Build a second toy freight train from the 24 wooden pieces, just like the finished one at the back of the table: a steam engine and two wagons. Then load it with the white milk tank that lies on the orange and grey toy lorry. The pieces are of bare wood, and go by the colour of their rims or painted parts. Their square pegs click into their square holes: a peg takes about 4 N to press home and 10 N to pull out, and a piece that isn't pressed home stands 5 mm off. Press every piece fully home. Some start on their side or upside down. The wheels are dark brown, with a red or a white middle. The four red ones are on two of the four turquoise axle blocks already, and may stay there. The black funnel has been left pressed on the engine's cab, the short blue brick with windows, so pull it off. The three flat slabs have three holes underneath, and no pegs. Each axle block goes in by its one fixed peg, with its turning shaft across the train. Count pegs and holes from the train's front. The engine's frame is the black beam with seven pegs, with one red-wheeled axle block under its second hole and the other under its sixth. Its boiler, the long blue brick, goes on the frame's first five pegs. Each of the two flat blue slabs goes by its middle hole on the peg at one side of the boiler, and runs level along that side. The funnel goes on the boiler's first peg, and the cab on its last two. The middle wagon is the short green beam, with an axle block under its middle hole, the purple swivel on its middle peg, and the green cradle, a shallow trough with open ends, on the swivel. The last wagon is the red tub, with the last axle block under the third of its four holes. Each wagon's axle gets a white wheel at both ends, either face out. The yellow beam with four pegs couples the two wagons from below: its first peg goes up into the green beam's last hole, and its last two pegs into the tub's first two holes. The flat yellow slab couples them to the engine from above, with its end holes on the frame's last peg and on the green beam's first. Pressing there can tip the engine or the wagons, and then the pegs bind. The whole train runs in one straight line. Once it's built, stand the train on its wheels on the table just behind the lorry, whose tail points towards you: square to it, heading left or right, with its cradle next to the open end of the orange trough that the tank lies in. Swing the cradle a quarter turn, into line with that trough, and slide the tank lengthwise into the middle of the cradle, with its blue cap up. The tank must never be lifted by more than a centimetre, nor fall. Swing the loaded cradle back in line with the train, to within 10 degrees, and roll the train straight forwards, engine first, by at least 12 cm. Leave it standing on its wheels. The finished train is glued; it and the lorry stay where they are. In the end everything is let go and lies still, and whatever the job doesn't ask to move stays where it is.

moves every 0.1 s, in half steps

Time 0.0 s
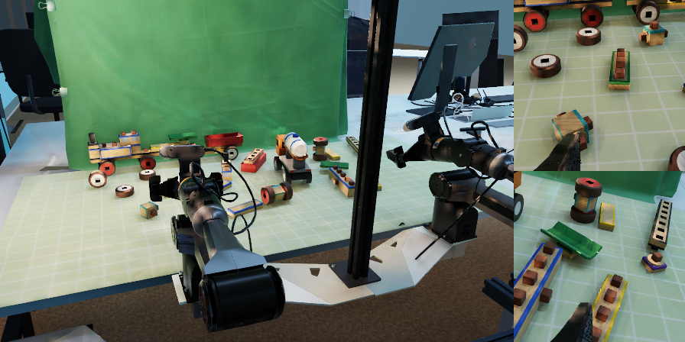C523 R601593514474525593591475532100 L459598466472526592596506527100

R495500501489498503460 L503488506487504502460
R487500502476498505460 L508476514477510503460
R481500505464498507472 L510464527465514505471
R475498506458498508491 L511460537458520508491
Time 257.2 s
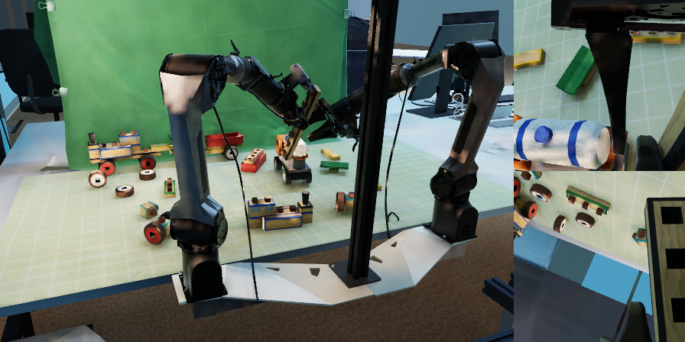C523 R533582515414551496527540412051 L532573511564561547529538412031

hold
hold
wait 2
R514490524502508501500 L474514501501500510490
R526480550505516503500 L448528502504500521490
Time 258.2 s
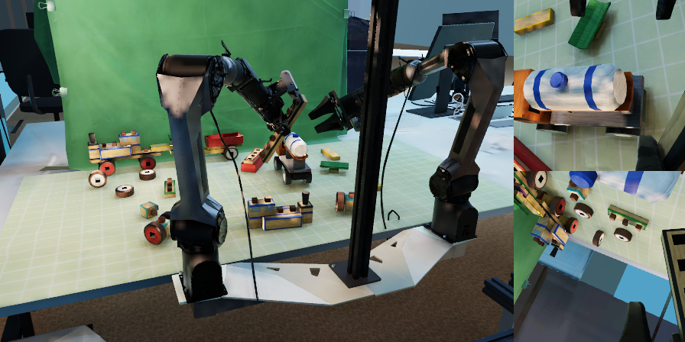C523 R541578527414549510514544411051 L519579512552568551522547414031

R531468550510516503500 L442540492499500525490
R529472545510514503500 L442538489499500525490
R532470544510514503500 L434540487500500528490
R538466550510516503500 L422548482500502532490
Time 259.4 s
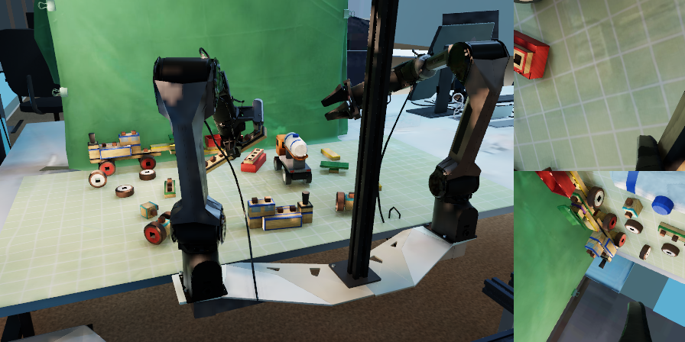C523 R550572538415547525502549413051 L489591506521583551500552415031

R498492503 L442534473493504524490
R498490503 L441532470492504525490
R498490503 L434532466491504527490
R498490503 L422538459491504532490
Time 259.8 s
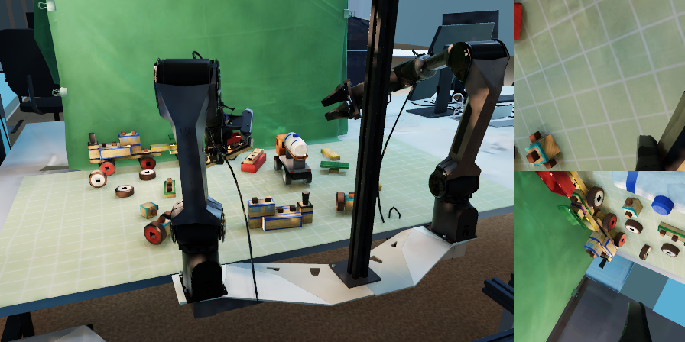C523 R550572538415547525502549413051 L477596502508587549491549414031

R498492503 L443532467491502523490
R498492503 L445530463489504523490
R498492503 L440528460489504526490
R498492503 L426532452486504531490
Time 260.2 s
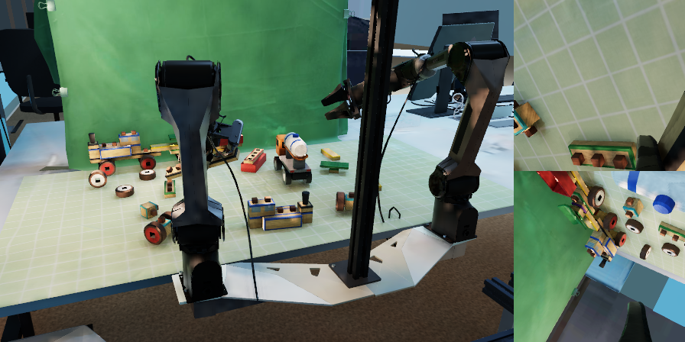C523 R550572538415547525502549413051 L467599497497589545483544412031

R498494503 L446528462489504523490
R499494502 L445528459487504522490
R499494502 L442528452486504524490
R499494502 L433530445483506529490
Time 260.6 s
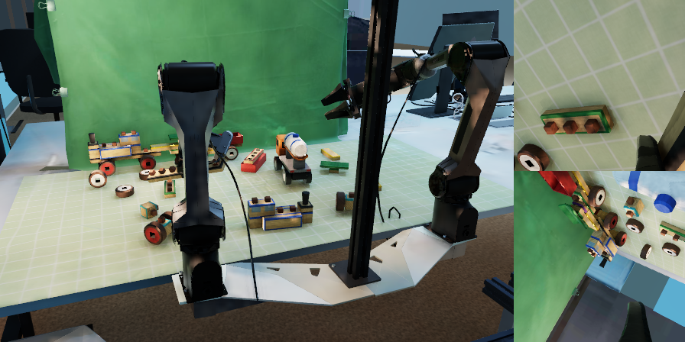C523 R550572538415547525502549413051 L457601491486590541477537410031

R499496502 L428528437479506532490
R498496503 L427528434477508531490
R498496503 L432526435477506531490
R498496503 L434524431476508530490
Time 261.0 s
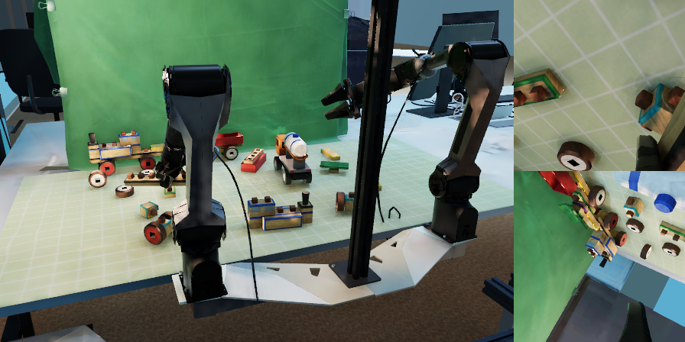C523 R550572538415547525502549413051 L446604482471590533468524408031

R499496502 L436524428476506530490
R499496502 L439522430475506527490
R499496502 L449526436477506524490
R499496502 L460526446479506520490
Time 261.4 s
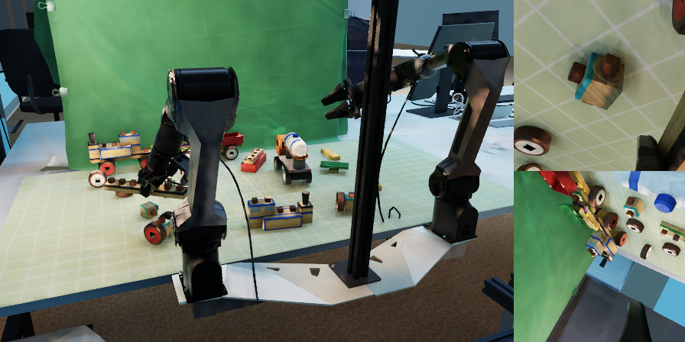C523 R550572538415547525502550413051 L437606472459588525464510407031

R499496502 L469526454481506517490
R499496502 L479522469487506511490
L487524483492504507490
L495526493495504504490
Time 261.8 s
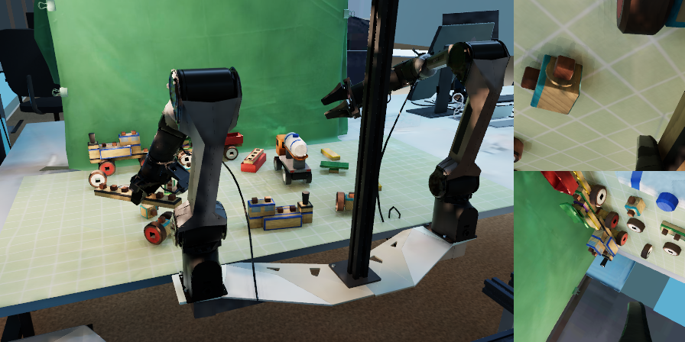C523 R550571538415546525502550413051 L433609468454587520462502407031

L499530495
L499532495
L500528496
L502528497
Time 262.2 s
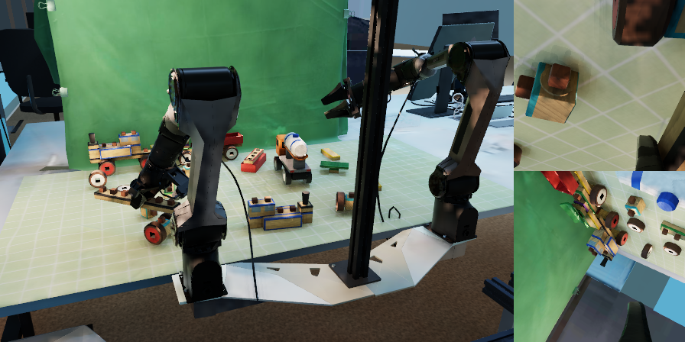C523 R550571538415546525502550413051 L433611467454586520462501408031

L502530497
L502528497
L502522497
L502518497
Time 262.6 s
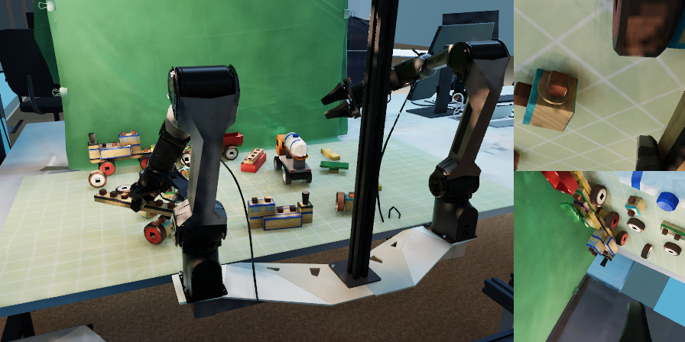C523 R550571538415546525502550413051 L433613467453586520462501407031

L503516495
L503516495
L503516495
L503514495
L503514495
L501514494
L501514494
L503514495
L503516495
L503516495
L502514497
L505520496
L507526495497504498490
L507524495
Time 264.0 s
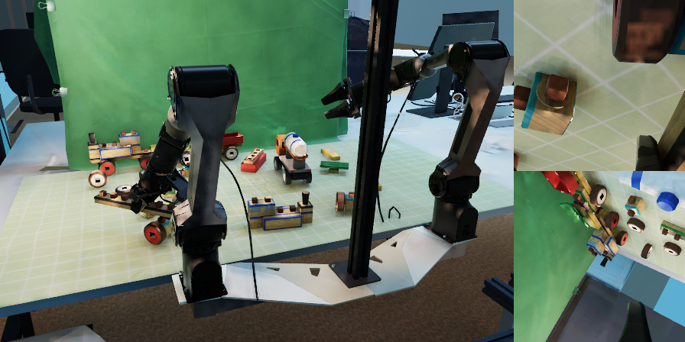C523 R550571538415546525502550413051 L433614467453586521462502408031

L507524495
L505522496
L505520496
L505518496
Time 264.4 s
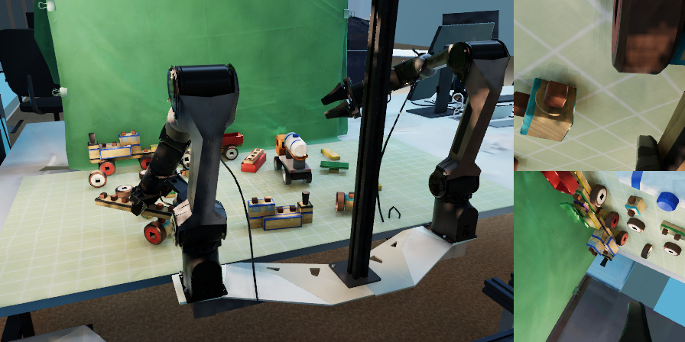C523 R550571538415546525502550413051 L433615467454586521462502407031

L505516496
L505516496494502499490
L505516496494502499490
L505514496
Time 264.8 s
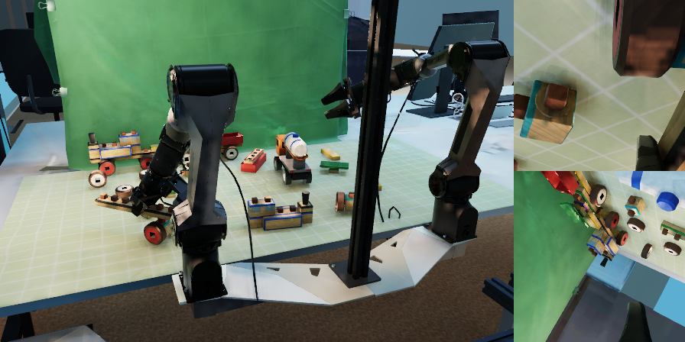C523 R550571538415546525502550413051 L433615467454586520462502407031

L505514496
L505514496
L503514495
L503512495
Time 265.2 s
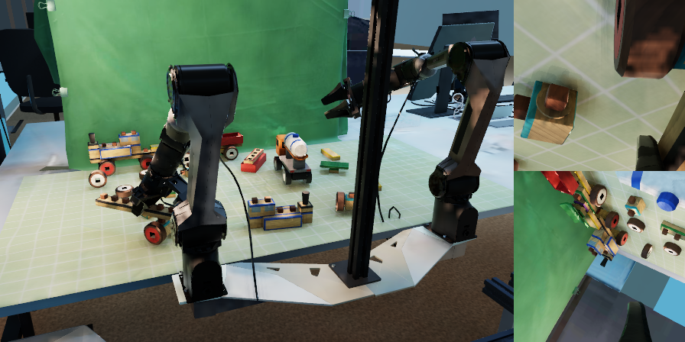C523 R550571538415546525502550413051 L433616467454586520462502407031

L503512495
L503512495
L503512495
L503512495
L503512495
L503508495
L502506497
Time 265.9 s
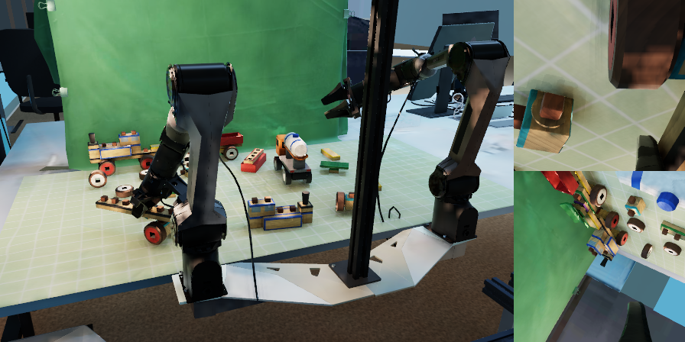C523 R550571538415546525502550413051 L433617467454587519462500408031

L503504499
L503504499
L503504499
L503504499
L501504498
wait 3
L502502501
L501502503
L501504503
L501506503
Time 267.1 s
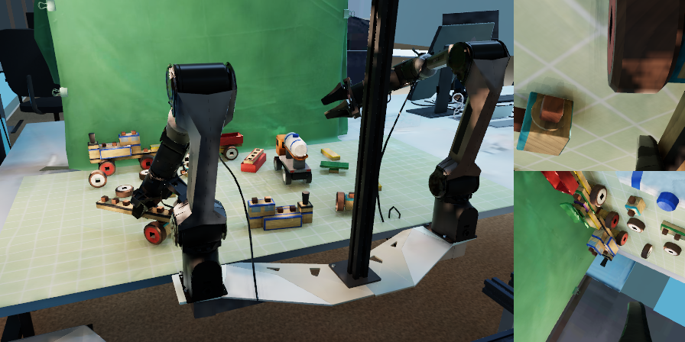C523 R550571538415546525502550413051 L433617467454587519461499408031

L502508501
L503510499
L504512498
L502508501
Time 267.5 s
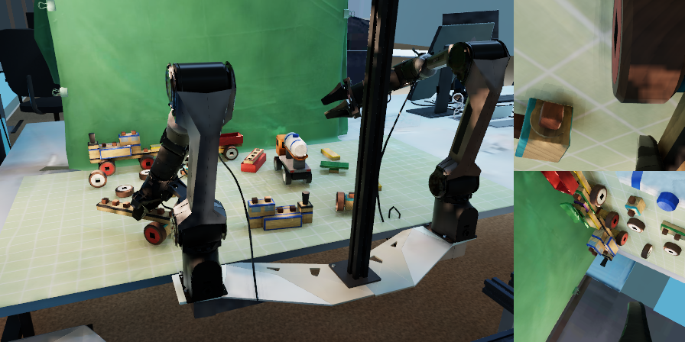C523 R550571538415546525502550413051 L434618467454587519461499408031

L501504503
hold
hold
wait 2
L502508497
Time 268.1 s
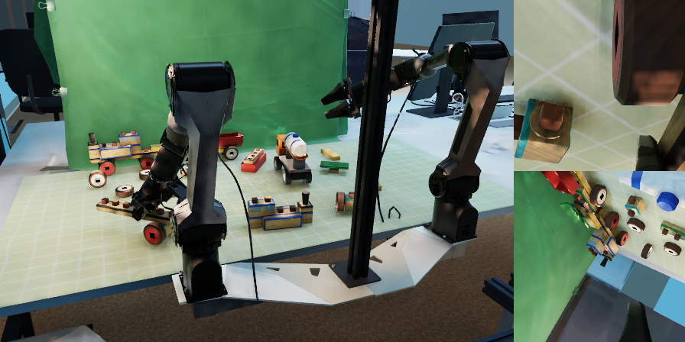C523 R550571538415546525502550413051 L433618467454587519461499408031

L503514490498498496490
L505520487496498495490
L506524482494498494490
L508524482493496496490
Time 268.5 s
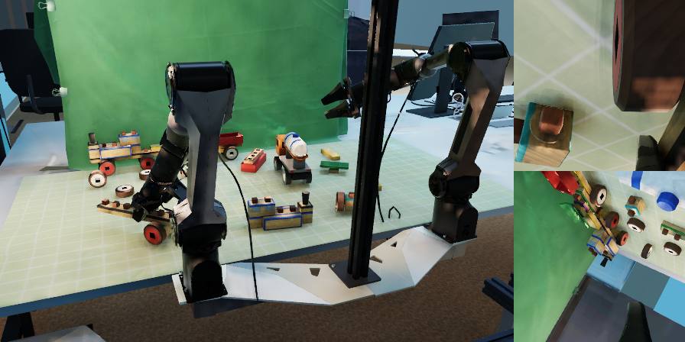C523 R550571538415546525502550413051 L434619467454587519461500408031

L509526477493492496490
L505520480493492496490
L507518481493494496490
L508518482493500496490
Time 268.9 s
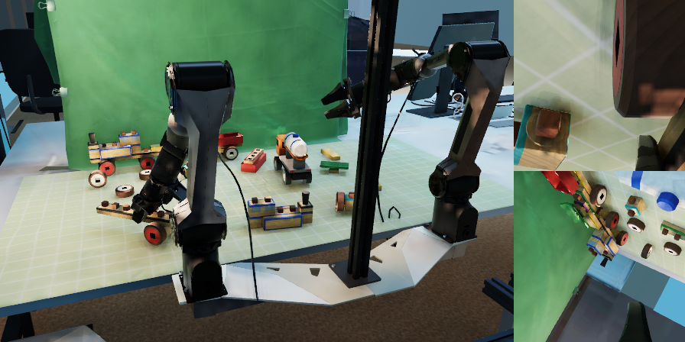C523 R550571538415546525502550413051 L433620467454587519462500408031

L508518482493506496490
L508518482493504496490
L508518482493504496490
L508520482493500496490
L509518480493496496490
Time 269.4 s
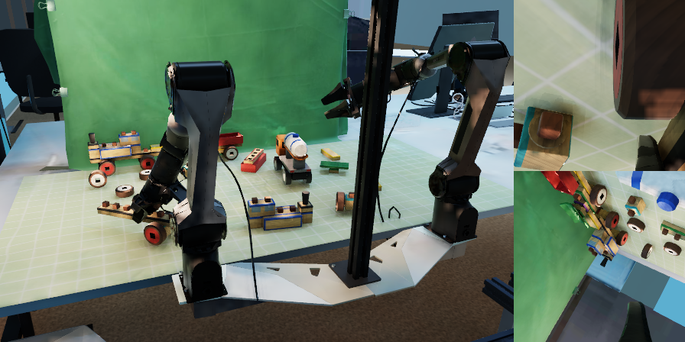C523 R550571538415546525502550413051 L433620467454587520460500408031

L505510487496494495490
L504504493499494497490
L501498498501498498490
L498494503503500499490
L499490502
L500488500501496498490
L500486500
L497484501
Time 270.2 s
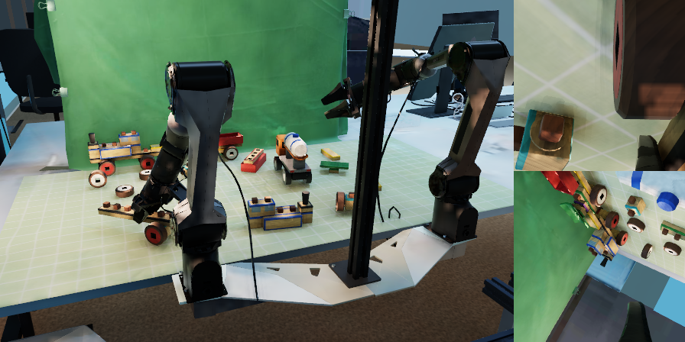C523 R550571538415546525502550413051 L434620467455587519461500408031

L496484502
L496484502
L495486501
L495486501
L495486501
L495486501
L495486501
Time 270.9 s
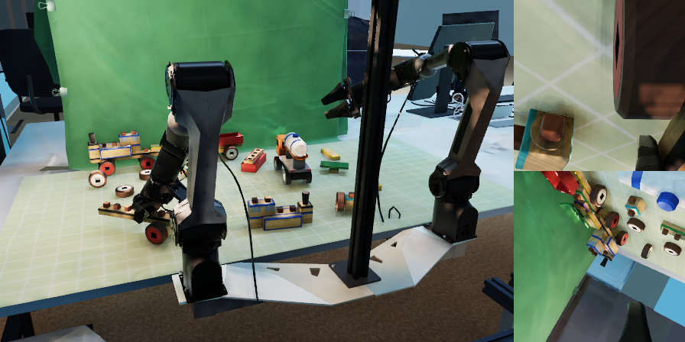C523 R550571538415546525502550413051 L434620467455587519461500408031

L495486501
L496488502
L497492501
L498496499
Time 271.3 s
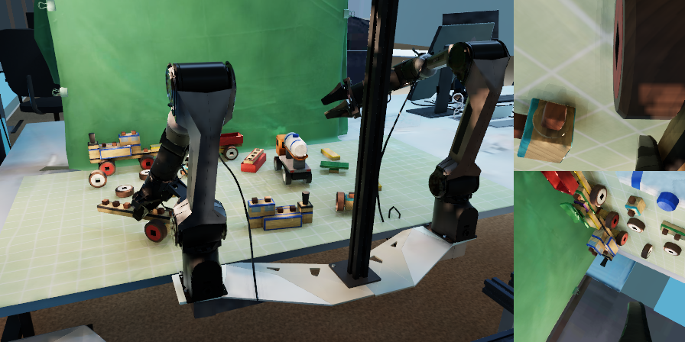C523 R550571538415546525502550413051 L434618467455587520462501408031

hold
hold
L499506502
L499512502
L500512500
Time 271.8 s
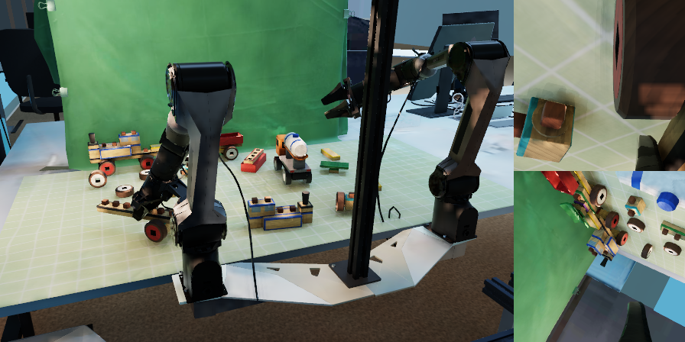C523 R550571538415546525502550413051 L433618467454587519462501407031

L499512497
L501510498500502500522
L503510499500504500522
L503510499500504500515
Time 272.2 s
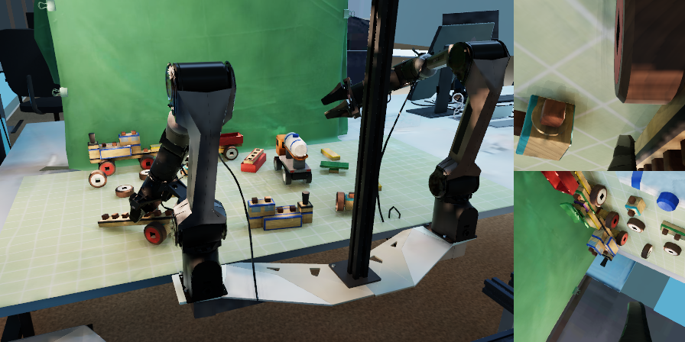C523 R550571538415546525502550413051 L433618467454587520462501408051

L504512498
L504512498
L505510496
L503510495
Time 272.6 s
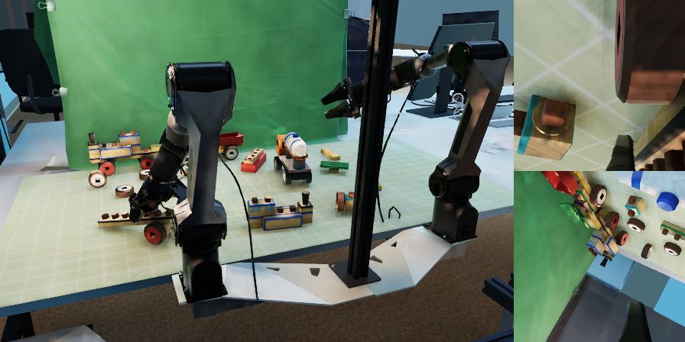C523 R550571538415546525502550413051 L433618467454586520462501408052

L514490492
L526470487
L532458484499496497506
L532452481500490496506
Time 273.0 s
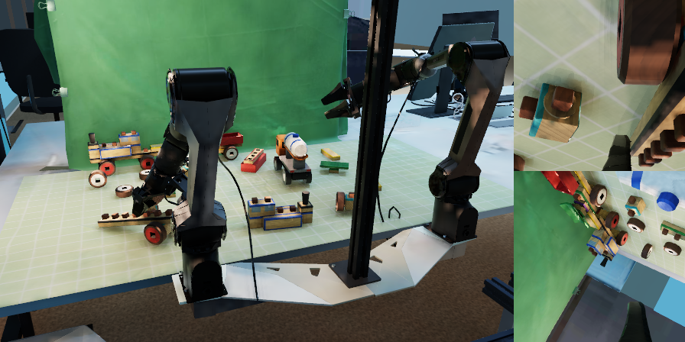C523 R550571538415546525502550413051 L436613466454586521462503408056

L520464486508476491500
L511478490513466489500
L503488495517458487500
L501492498520454486500
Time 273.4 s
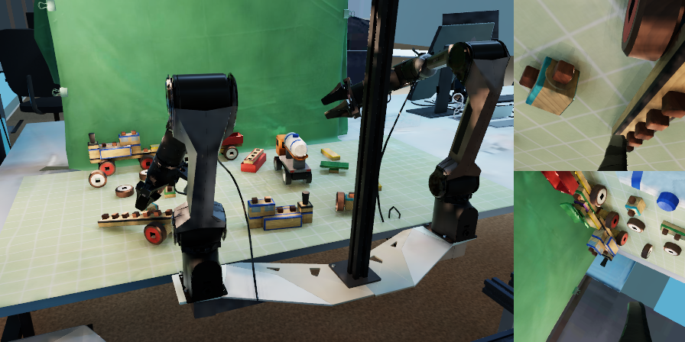C523 R550571538415546525502550413051 L438608465455587520478511403057

L497492501521454487500
L497494501521452487500
L496496500521452487500
L497496498521452487500
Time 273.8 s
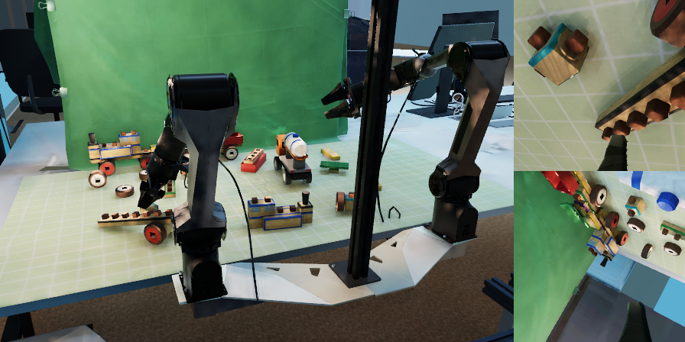C523 R550571538415546525502550413051 L437607466455587520503524403057

L497496498520452486500
L497496498520452486500
L497494501520452486500
L497496501520452486500
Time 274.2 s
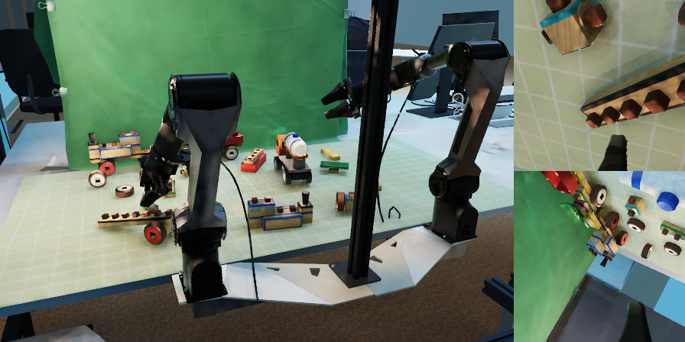C523 R550571538415546525502550413051 L437605466456588519529534410057

L497496501520452486500
L497498501520452486500
L496498500520452486500
L497500501520452486500
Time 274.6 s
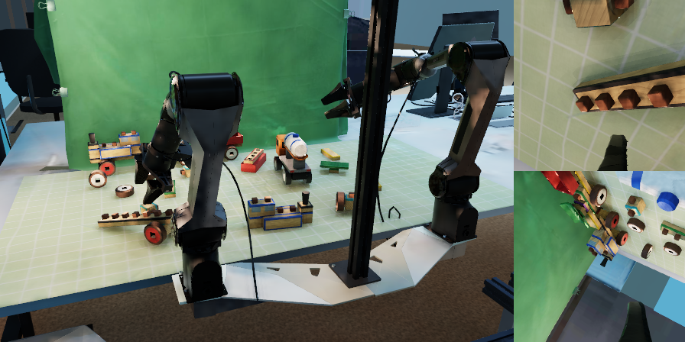C523 R550571538415546525502550413051 L436603466457588519552541425057

L497500501520452486500
L497500501520452486500
L497502501518450485500
L497502501518450485500
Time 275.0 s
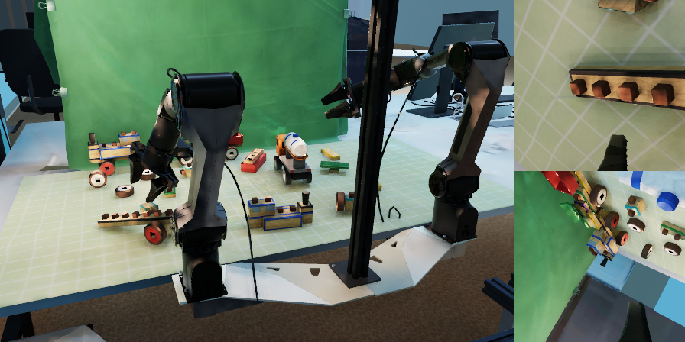C523 R550571538415546525502550413051 L436602466459589518571544445057

L498504499518450485500
L500506500518452485500
L500508500518452485500
L499510502518452485500
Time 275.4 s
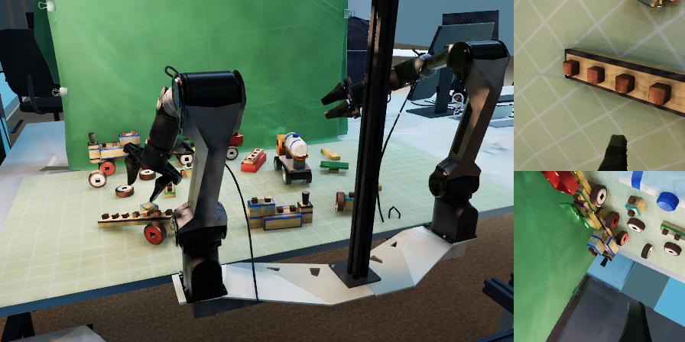C523 R550571538415546525502550413051 L435602466460590517585543470057

L499512502518450485500
L499512502516450484500
L499514502516450484500
L500516500516450484500
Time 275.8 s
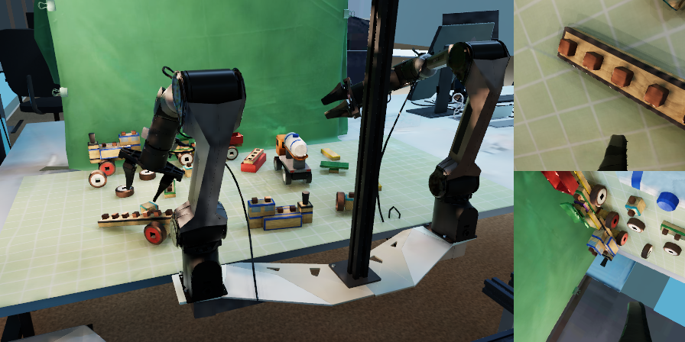C523 R550571538415546525502550413051 L435604466463592516593538497057

L502518501516450484500
L502518501515450486500
L501520503515450486500
L501520503517450487500
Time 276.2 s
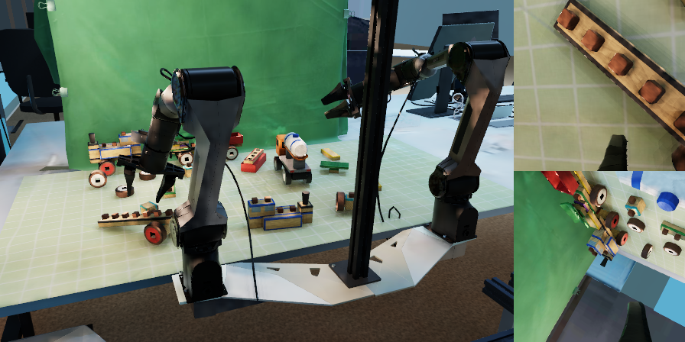C523 R550571538415546525502550413051 L436605465466593513592530524057

L501520503517450487500
L501520503517452487500
L501522503515452486500
L501524503515452486500
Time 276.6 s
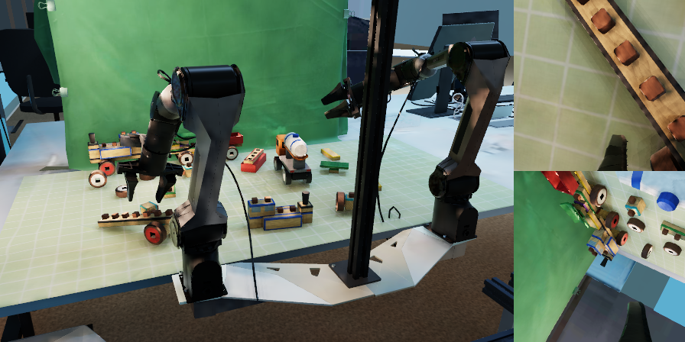C523 R550571538415546525502550413051 L436607465468594513584522550057

L501524503515450486500
L501524503515450486500
L502524501515450486500
L502524501514450487500
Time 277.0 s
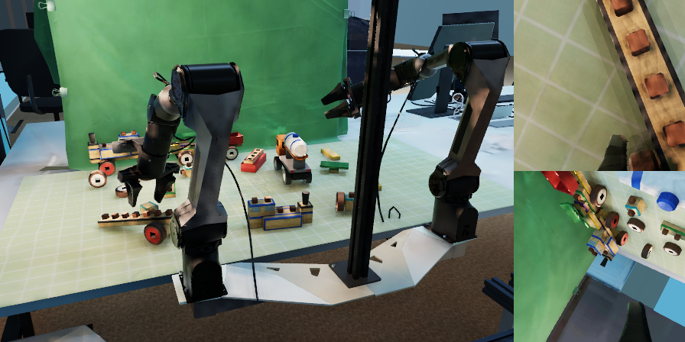C523 R550571538415546525502550413051 L436609465471595512569512572057

L502524501514450487500
L503526499514450487500
L503524499512454488500
L503524499512456488500
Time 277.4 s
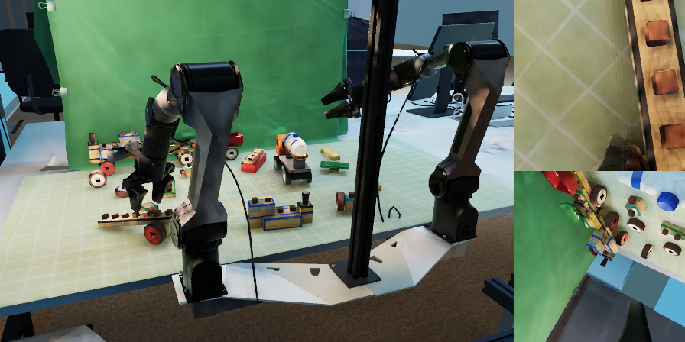C523 R550571538415546525502550413051 L437611465474596512548503587057

L502520501507472492500
L500516500503484495500
L500514500502494497500
L500512500
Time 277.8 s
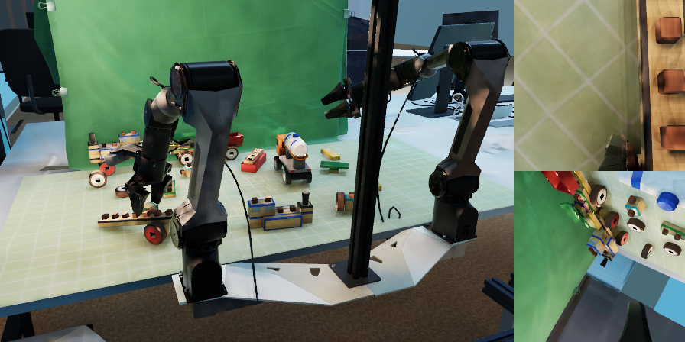C523 R550571538415546525502550413051 L437612465475596511540500591057

L502512501
L502512501
L502512501
L502512501
L500512500
L501512498
L503512499
L502512501
L502510501
L500510500
L495528501500496500500
L491544504
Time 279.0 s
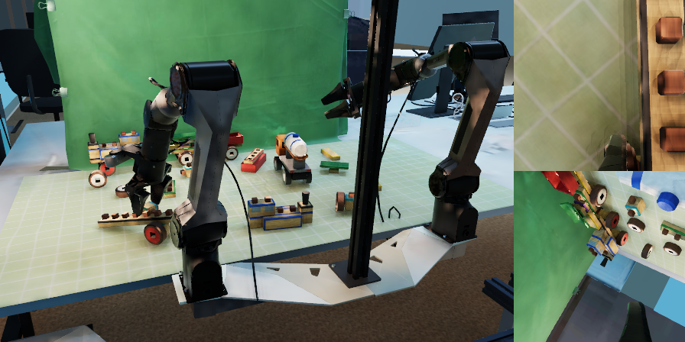C523 R550571538415546525502550413051 L436613466475596512540499592057

L490552506
L491538504
L489532503499498502500
L490530501
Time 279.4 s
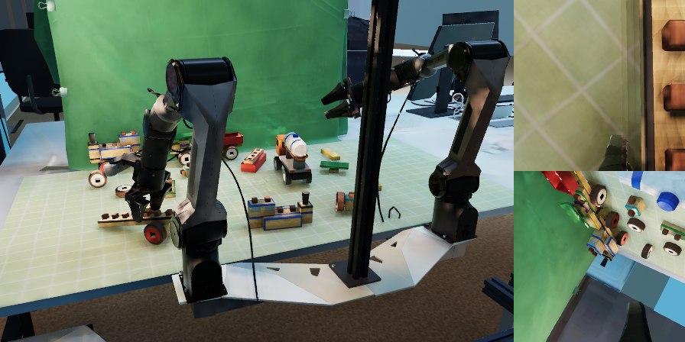C523 R550571538415546525502550413051 L435618467475596511538499592057

L491532499
L492530498
L494528499
L494528499
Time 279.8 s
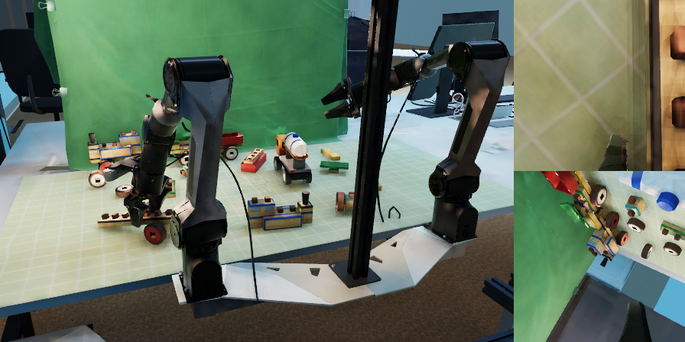C523 R550571538415546525502550413051 L434621467475596511538499593057

L494528499
L494524499
L497520498
L498514496
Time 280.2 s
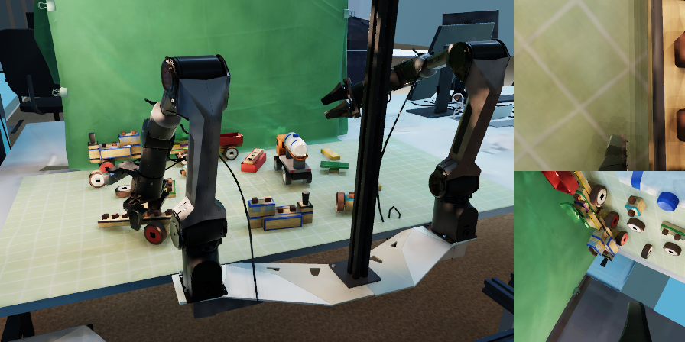C523 R550571538415546525502550413051 L434623467475596511538499593057

L500512496
L500512496
L500512496
L500512496
L500512496
L500512496
L499508497
